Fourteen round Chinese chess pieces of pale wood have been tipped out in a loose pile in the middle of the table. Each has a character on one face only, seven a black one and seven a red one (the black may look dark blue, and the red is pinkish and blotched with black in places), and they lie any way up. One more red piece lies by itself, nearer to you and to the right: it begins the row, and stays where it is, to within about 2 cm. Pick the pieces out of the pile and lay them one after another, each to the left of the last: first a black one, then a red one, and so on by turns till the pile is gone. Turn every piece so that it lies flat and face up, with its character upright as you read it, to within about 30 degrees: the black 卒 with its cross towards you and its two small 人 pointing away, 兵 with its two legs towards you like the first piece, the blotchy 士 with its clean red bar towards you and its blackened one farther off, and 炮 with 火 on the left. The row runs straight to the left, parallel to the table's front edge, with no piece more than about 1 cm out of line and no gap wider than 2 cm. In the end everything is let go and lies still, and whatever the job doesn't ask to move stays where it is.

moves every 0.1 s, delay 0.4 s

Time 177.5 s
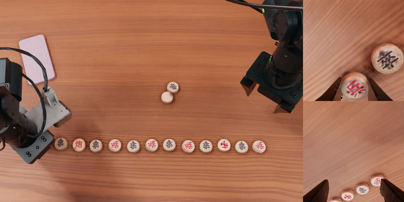C564 R556661326499600499579500439057 L441678310507599512573503432023

L500501500
L500501500500500500514
L500501500500500500509
L500501500500500500507
L500500500
L499490504504500500500
L499480509509500501500
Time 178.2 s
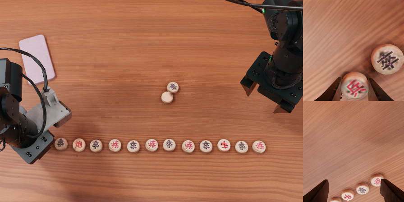C564 R556661326499600499579500439057 L441678310507599512574503432029

L511465515508501501500
L524456518504501500500
L547461533502501500500
L563467548503499500500
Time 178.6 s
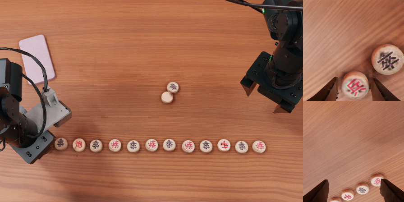C564 R556661326499600499579500439057 L441677311507599514573504432032

L573479548500497501507
L575486544497494501507
L575487545497494502507
L576486547498494503500
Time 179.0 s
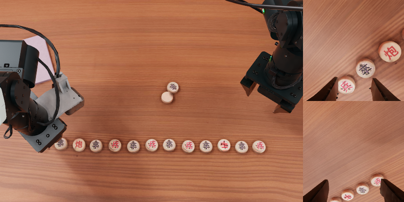C564 R556661326499600499579500439057 L452667315509598515570504428032

L577486549499495503500
L578486548500495503500
L571498545502496503500
L566511542502497503500
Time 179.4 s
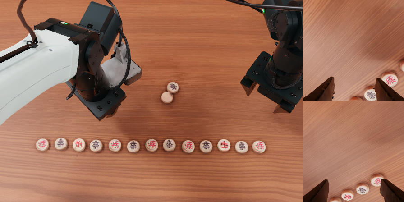C564 R556661326499600499579500439057 L476664326509599509568500427040

L540523528502497503500
L519530518502498503500
L504517510502498503500
L501506508503499502500
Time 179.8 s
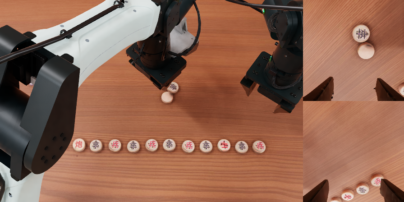C564 R556661326499600499579500439057 L505662341507600504569498428041

L501500507503500502500
L501499506503500501500
L501499506503500502500
L501499506503500502500
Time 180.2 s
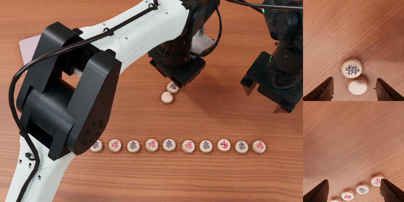C564 R556661326499600499579500439057 L512670344505600503570498429041

L501499505
L502499504
L502499502
L502500501
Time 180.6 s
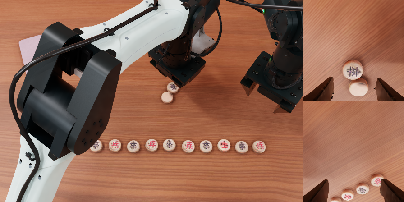C564 R556661326499600499579500439057 L512670345505600504571499429041

L502500500
hold
hold
hold
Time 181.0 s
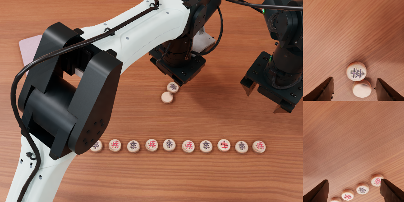C564 R556661326499600499579500439057 L512670346503600506571502429041

hold
L500508499498500500500
L500515498497500501500
L498520496496500502500
L496521495495500503500
L496515495496500503500
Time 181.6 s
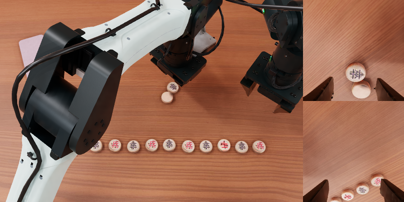C564 R556661326499600499579500439057 L513670346503600506571502429041

L497512496497500502500
L498506498
L498502498
L499501498
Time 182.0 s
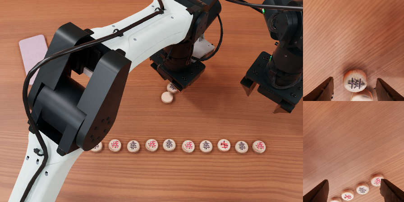C564 R556661326499600499579500439057 L512675346501600503571501429041

L499501498
L498501498
L498501498
L498501498
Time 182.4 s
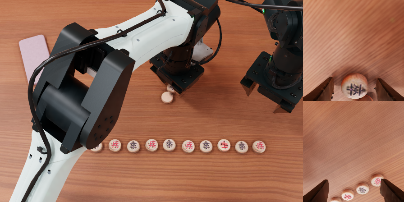C564 R556661326499600499579500439057 L512678345499600501571501429041

L498501498
L499501498
L499501498
L499501498
L499501498
L499501498
L499501498499500500473
L499501499499500500473
L499501499499500500472
L499501499499500500478
L501483502503500498478
L503465505506500496478
L492452500506491496490
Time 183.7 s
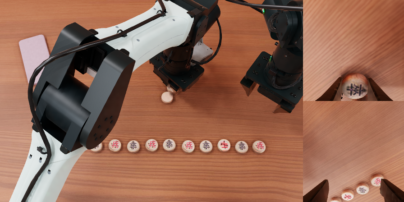C564 R556661326499600499579500439057 L512678345499600501571501429023

L481439496507482495490
L457446486507464495490
L437461479506450496490
L422477475504437497490
L420485474504431497490
